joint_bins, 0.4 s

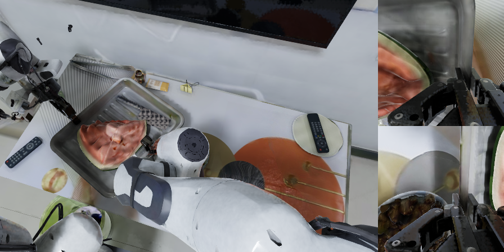R joints 36 2 17 -147 46 173 30, 352 160 150, 18 42 -89, 37 81 46, 15. L joints 62 12 -28 -123 -11 109 60, 403 449 157, -19 -44 -88, 35 80 -48, 14. Camera 78 -29 951, 45 12 -89, 25 -97 0

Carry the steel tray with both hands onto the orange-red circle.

122 105 121 107 162 117 84 0 118 109 121 104 111 137 122 0
